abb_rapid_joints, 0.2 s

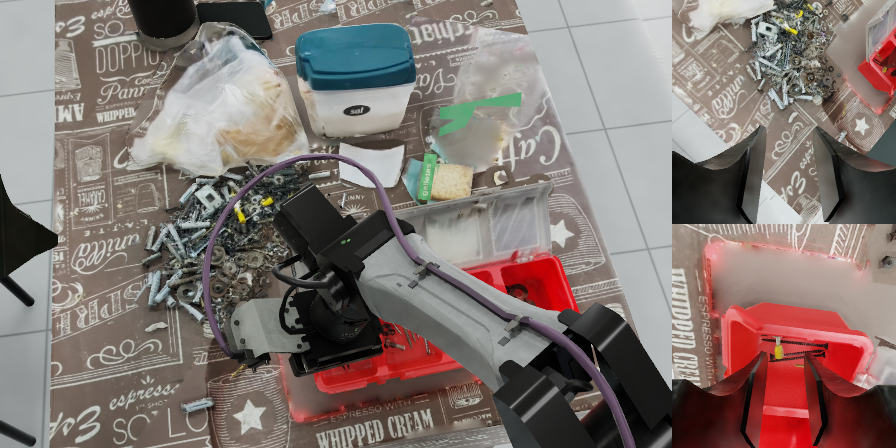R joints 41 108 74 -49 -17 -69, 260 15 42, -10 30 -95, 93 36 1, 30. L joints 36 91 88 -74 54 58, 312 309 237, 58 -57 -58, -56 -80 22, 38. Camera -1 -1 868, 45 3 -89, 1 -100 -2
T_ROB_R: MoveAbsJ [40.7,108.1,74.2,-49.0,-17.1,-69.4], vmax, fine, tool0;
T_ROB_R: g_MoveTo 30.0;
T_ROB_L: MoveAbsJ [36.0,90.9,88.0,-73.9,53.5,57.9], vmax, fine, tool0;
T_ROB_L: g_MoveTo 37.8;

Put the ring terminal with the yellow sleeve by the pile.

T_ROB_R: MoveAbsJ [41.3,111.2,73.8,-48.5,-15.1,-69.1], vmax, fine, tool0;
T_ROB_R: g_MoveTo 29.5;
T_ROB_L: g_MoveTo 38.3;
